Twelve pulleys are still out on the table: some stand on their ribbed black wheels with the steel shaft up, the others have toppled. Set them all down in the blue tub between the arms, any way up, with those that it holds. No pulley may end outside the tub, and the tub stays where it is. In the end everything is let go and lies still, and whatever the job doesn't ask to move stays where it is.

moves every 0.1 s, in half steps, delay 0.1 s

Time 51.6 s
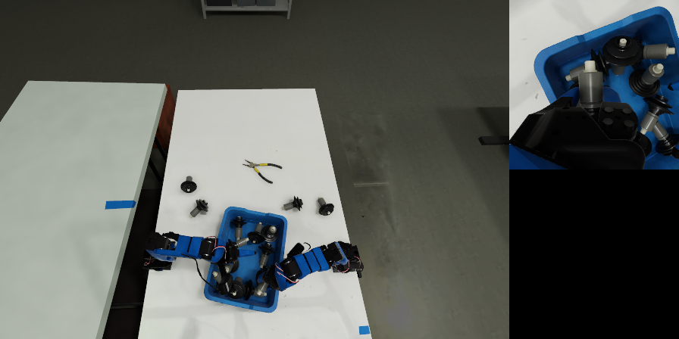C560 R510710272463592485582524448025 L491709289541591498410540482081

R487512517506492498490 L508510552508496510500
R487518517508492498490 L502510552508494510500
R483524523510486498490 L499510570509496512500
R479528531512486499490 L496510582509494512500
R478530533512486499490 L492510576509496514500
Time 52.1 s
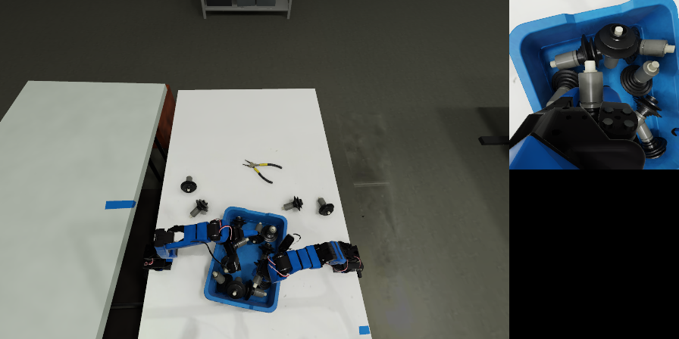C560 R506714278467594489588527460025 L493708305537593507409538483081

R478534533512484499490 L486510577507496514500
R478534533510486500490 L487512573505494512500
R480534533510486498490 L481514571505496512500
R484540535512482497490 L475514573505496512500
R489538530510484496490 L473514563503494512500
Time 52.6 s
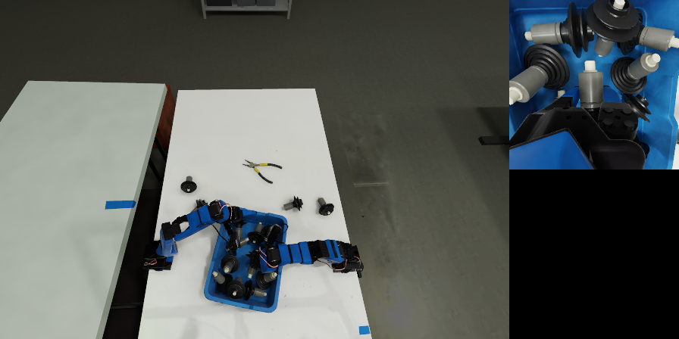C560 R501722286469595494593529477025 L490708323531594515407533484081

R493530524508488496490 L469516561503496512500
R497528522508486494490 L463518564503498512500
R499524520506490496490 L467518557501496512500
R498522510 L464516552502496510500
R500524502 L453516558501496512500
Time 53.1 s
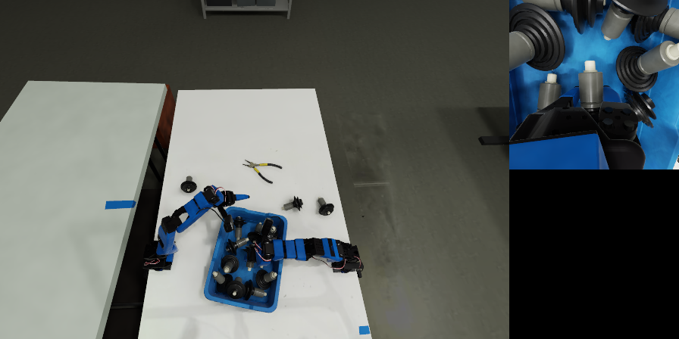C560 R500730292474596496596526490025 L483709337526594521406529484081

R498512500 L462514546500496510500
R498508500 L460518540500496510500
R498514500 L450516550500498510500
R498508500 L456516538498496510500
R500500500500498500516 L458514534498496508465
